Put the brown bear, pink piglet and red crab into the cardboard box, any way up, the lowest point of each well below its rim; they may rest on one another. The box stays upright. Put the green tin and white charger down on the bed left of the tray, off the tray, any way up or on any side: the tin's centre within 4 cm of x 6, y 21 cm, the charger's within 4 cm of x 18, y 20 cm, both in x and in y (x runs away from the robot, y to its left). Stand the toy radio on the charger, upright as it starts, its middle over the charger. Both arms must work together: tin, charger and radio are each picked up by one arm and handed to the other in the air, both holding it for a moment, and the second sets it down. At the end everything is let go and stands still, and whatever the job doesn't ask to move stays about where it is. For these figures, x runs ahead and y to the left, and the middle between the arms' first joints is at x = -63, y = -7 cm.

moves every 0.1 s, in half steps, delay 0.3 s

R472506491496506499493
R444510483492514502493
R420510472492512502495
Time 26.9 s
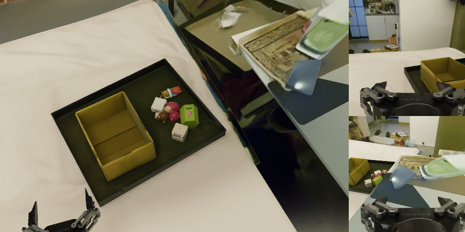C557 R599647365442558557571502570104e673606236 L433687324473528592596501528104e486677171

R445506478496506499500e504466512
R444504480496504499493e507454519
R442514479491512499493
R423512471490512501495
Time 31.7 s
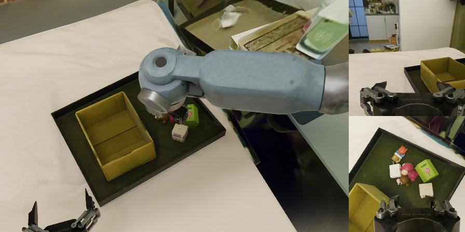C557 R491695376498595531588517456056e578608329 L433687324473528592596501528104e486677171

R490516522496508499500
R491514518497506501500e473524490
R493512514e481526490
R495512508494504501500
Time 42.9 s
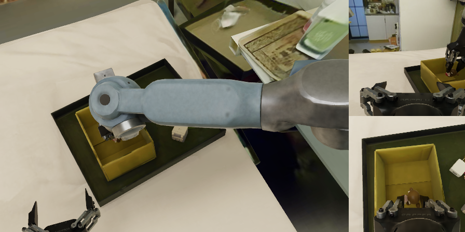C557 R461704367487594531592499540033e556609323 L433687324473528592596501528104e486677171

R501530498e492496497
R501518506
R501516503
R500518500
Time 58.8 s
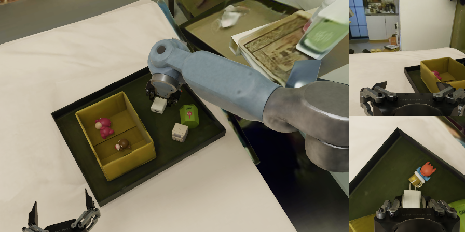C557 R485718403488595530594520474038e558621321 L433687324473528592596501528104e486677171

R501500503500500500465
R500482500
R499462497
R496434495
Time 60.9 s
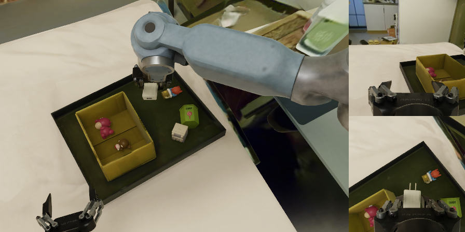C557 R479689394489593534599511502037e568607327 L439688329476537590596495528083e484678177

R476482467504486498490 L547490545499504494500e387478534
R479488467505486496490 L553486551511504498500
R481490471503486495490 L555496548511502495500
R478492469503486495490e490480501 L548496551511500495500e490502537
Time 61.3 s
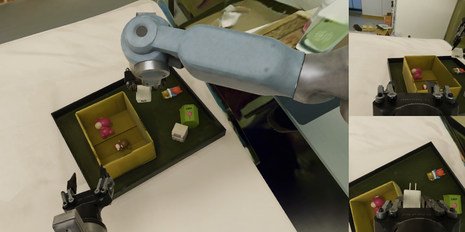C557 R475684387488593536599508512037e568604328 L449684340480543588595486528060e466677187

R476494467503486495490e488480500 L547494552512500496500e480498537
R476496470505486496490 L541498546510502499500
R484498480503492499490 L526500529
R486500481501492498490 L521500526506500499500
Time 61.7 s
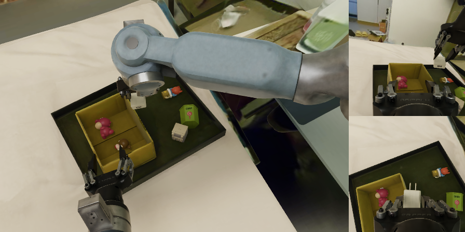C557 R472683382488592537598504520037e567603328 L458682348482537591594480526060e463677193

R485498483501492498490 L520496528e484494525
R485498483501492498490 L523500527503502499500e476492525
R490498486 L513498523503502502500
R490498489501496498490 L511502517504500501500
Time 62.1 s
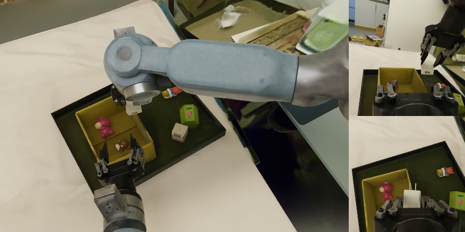C557 R470682378488592538596502526037e566602328 L464682355483533593594478525060e463677198

R492498490e493486500 L512500515
R492498490501496498490e496486499 L511500512e487494513
R493498493 L510498514503500499500e484494513
R489500491502496501490 L508498513
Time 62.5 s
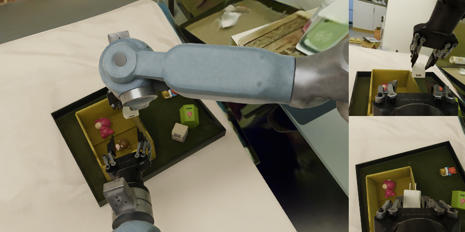C557 R468682376488592538596501529037e565601327 L467682359483530594594478524060e461677202

R491500492 L507502512502502501500
R494500494 L503498507
hold
hold
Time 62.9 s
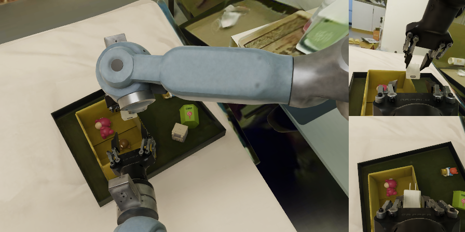C557 R467682374487591539595500532037e564600327 L469682362484529594595477523060e460676204

hold
L497500515
L495502526
L494502527
L498502518
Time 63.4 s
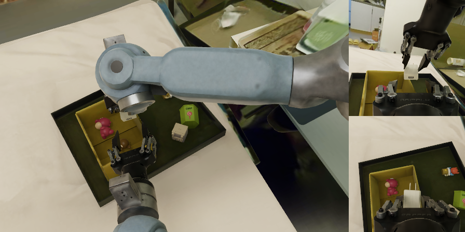C557 R467682374487591538595500532037e564600327 L469682362484529594595477523060e460676205

L500504514
L500504514e487494516
L499506516e485492516
L496504514
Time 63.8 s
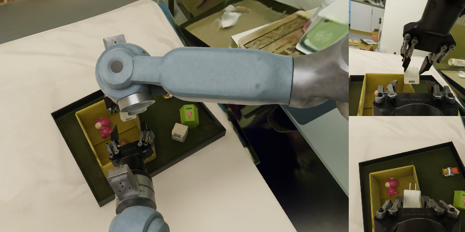C557 R467682374487591538595500532037e564600327 L468682366484528594595478523060e459676208

L496506514
L500504512
L503502507501500498460
L503502502501500498460
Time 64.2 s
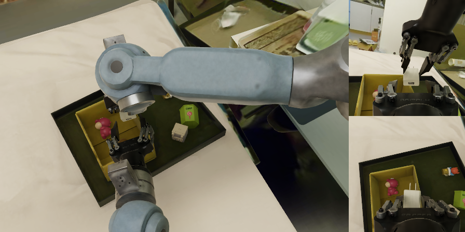C557 R466682374487591538595500532037e564600327 L467683370484528594595478523060e458675211

L502502501500500500460e493496503
L503502499498500499467e493496503
L503502499498500499467
L502502501500500500467
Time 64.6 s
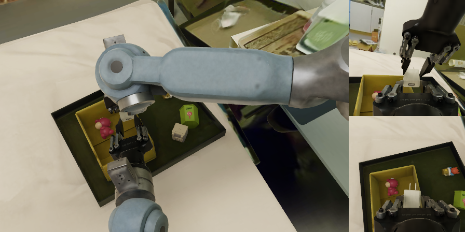C557 R466682374487591538595500532037e564600327 L467683370484528595595477523034e458675212

hold
hold
hold
hold
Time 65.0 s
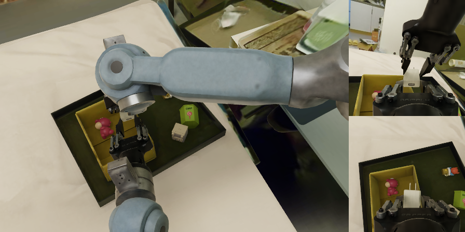C557 R467682374487591539595500532037e564600327 L467683370484528595594477523034e457674212

R500500500500498500520
R500500500498498499520
R500500500500500500517
R502498504501502498506
R503500502
R502500504
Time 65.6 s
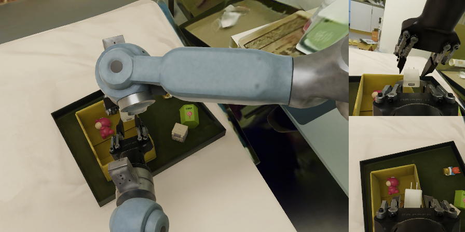C557 R466682373487592538595500533052e564600327 L467684370484528595595477523034e457674212

R506500506
R515472495502500501500
R525446488
R522450493
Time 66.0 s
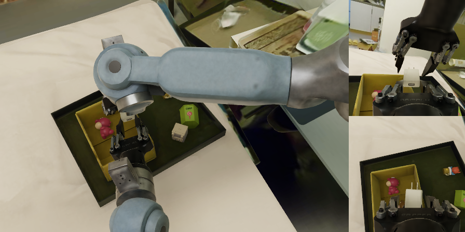C557 R466682373487592538595500532055e564599327 L467684370484528595595477523034e457674212

R533482512507498500500 L469506499496498502490
R555504529512496500500 L441512499495496504490
R567512537511496502500 L418516501494494506490
R540510519 L450514500495496504490
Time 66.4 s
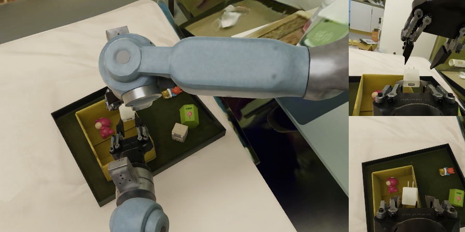C557 R469675372486591539594501533055e570596329 L467684370484529594595477523034e457674212

R528524523499500497511 L451512501495496504490
R528536538499498497511 L440516501495496504490
R541546553498500496507e513502502 L417518498494494506490
R532530535e507492500 L448514499495496504490
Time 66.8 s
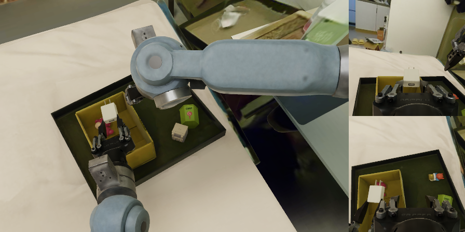C557 R478676377484589543594500535057e579596330 L456686371481531593594480526034e453672212

R527528539499502497506 L450512500495496504490
R524536547499498497506 L440516501494496506490
R538550556 L419520499493492507490
R527532535 L448514499495496504490
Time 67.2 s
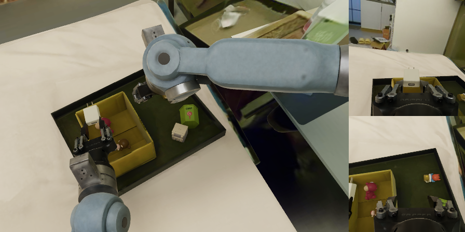C557 R483683384484590542593499536066e581597330 L445688371478534591594484529034e449670213

R526532534498502496500e491490499 L452516500495496504490
R527540546e486490500 L437522502494494506490
R539544561501500496500 L421526501494494506490
R528528538 L448516499495496504490
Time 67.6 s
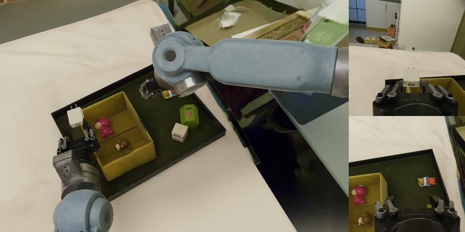C557 R486690391485590540593499537071e581599330 L434691371474536589594488532034e446668214

R526532534498500496500 L450520500495496504490
R525540543e475502498 L445530504495496504490
R539550557499500494500e472504496 L426538504495494504490
R530526541 L452524500
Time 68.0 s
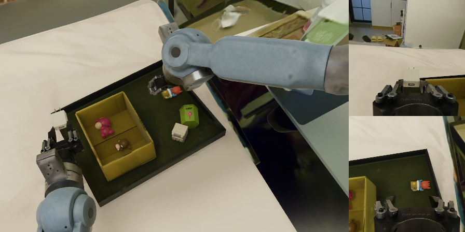C557 R490697399485591539592499539071e577599330 L422695372471539587593492535034e443666216

R516506520 L454528501497496505490
R506502506 L446538505497498505490
R503502502 L435550505495496504490
R503502502e493482500 L456530502
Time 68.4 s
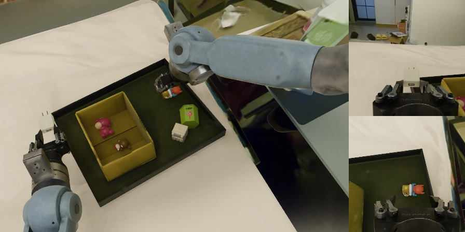C557 R495703406487592538592497539071e574600329 L412700373468540586593495538034e441664218

R503502502e491478499 L462532504496496502490
R506496506 L458540509496498502490
R507496507 L450548503495496504490
R505500503 L458538499495496504490
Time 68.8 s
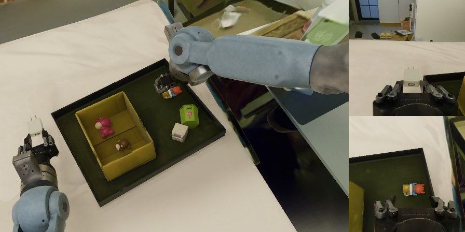C557 R494704406487592537592497540071e573599329 L403707374465541584592497539034e440663221

R505500503 L478534500
R505500503 L489530502
R505500503e496486499 L494532498
R505500503e496486499 L494526498
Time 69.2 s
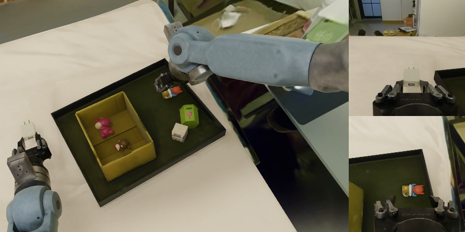C557 R495703406487592538592497540071e572597329 L396715375463543583591500541034e441662226

R504498505 L494520498
L496516499
L494516498
L494516498
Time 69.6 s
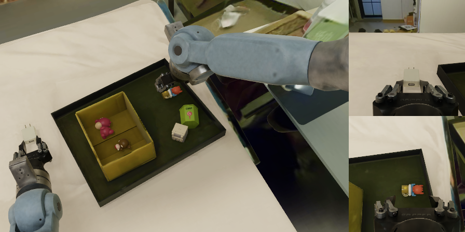C557 R495704406487592538592497540071e571596329 L395719375463543583591500541034e442662228

L496516499
L497510501
L497504501500500500522
L497502498500500500522
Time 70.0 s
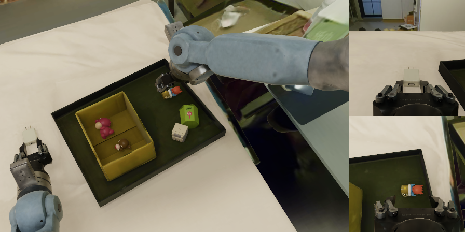C557 R495704406487592538592496540071e571596329 L395722375463543583591500541034e443662229

L497502498500500500519
L497502498500500500506
L497502498
L495502497
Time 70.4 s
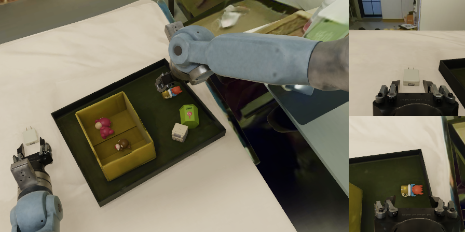C557 R495704406487592538592496540071e571596329 L395723375463543583591499541052e443661229

L495502497
L497502498
hold
hold
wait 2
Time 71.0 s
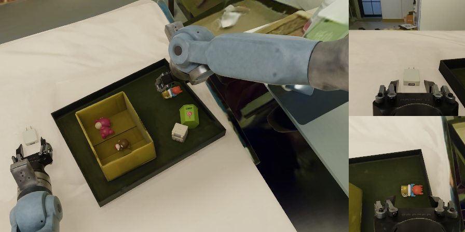C557 R495704406487592538592496539071e571596329 L394723375463543583591499541055e443662229

R496522509502502501500 L505490484
R492544519504502501500 L513478470
R495558518 L522464459
R496554517 L529452457
R502530516 L522464474
R504524512 L520460477
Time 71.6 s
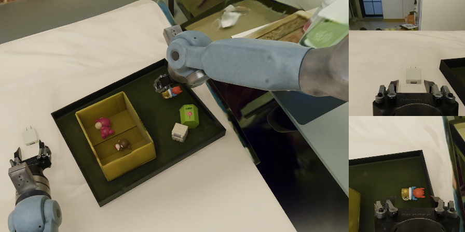C557 R493709409487591540592496539071e568600328 L395720371463543582591500541055e441662224

R500526514 L521450468
R500526507 L515452474
R503520507 L517446482
R502516508 L513440480
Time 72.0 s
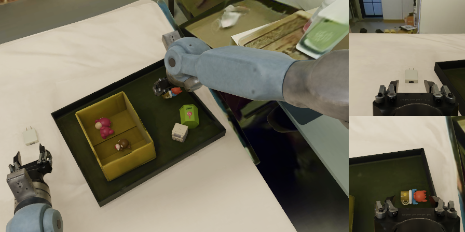C557 R493715412487591540592496539071e563606326 L399713364463543582591500541055e439663214

R499516504e479506491 L511434483
R502510501e486498496 L514434483
R504502505 L514432478
R502498504 L512434482
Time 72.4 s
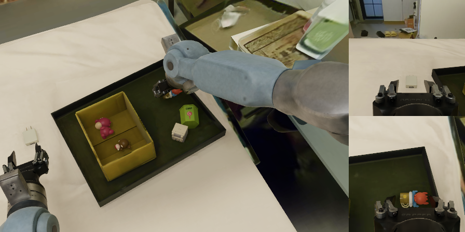C557 R492719413487591540592497539071e559610324 L401702359463543582591500541055e436662207

R500500500500500500460 L508464491
R499502497500500500460 L506490499
R499502497500500500460
R501502498500500500460
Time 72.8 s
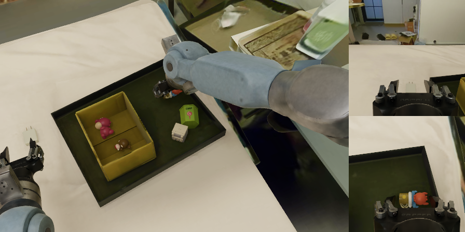C557 R493720414487591540592496538066e558610324 L403690356463543583591499541055e434661203

R503502499500500500460
R503502499500500500460
R504484498
R503468495
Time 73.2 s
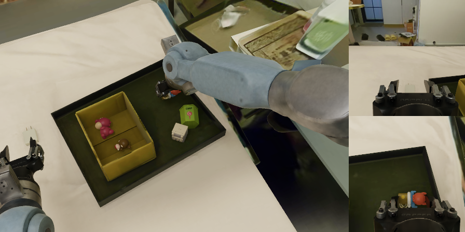C557 R492720413487591540592496539053e558609324 L403689356463543583591499541055e434661203

R502444494
R498434489 Le484486499
R497454491 Le482484498
R487458487497488498490 L499496502
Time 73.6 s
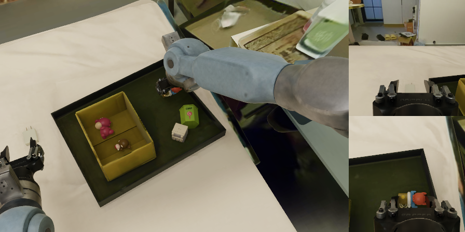C557 R493715413487590541592496538053e560606325 L403689356463543583591500541055e434661203

R488458482495482497490 L501496503
R488450492498484499490 L499496502
R494464491497486498490 L499496502
R493474488496488499490 Le484486499
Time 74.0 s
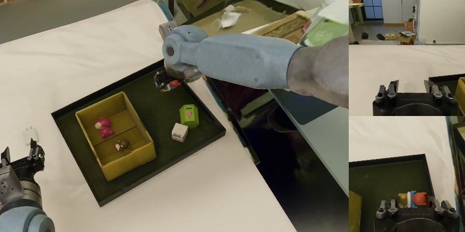C557 R491705411486591538590496543053e564598327 L403690356463543582591499541055e432659203

R494476494498492499490 Le481484500
R498480496498492499490
R496486495498494499490
R498488496498494499490
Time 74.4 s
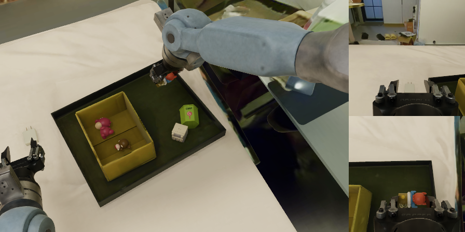C557 R489697409483592535586497551053e565592328 L403690356463543583591499541055e430658203

R496488492498494499490
R499486497499494497490
R496488495499494497490 Le488488500
R498492499 Le488488500
